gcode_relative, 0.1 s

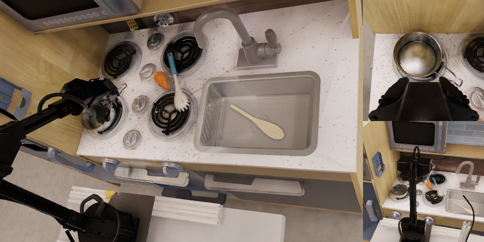R 278 85 147, 15 57 -81, 99 -9 12, 48. Camera -7 -500 767, 32 49 -81, 17 -87 -46

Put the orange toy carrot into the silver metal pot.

G91 G1 X18.8 Y-16.6 Z-6.8 A-2.9 B-2.9 C-4.2 S50.4
